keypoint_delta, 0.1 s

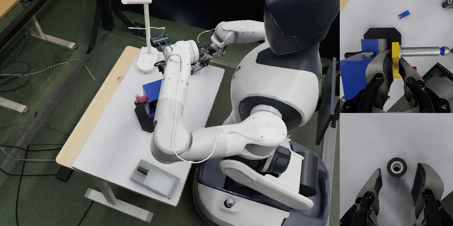R 127 1204 1062, -66 66 -37, -51 -3 86, 44. L -13 928 811, -21 85 49, 92 1 39, 7. Camera 1244, 0 84 54, 100 0 0

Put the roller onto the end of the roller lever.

R496506496497501504502501496 L500500500494500497506500503
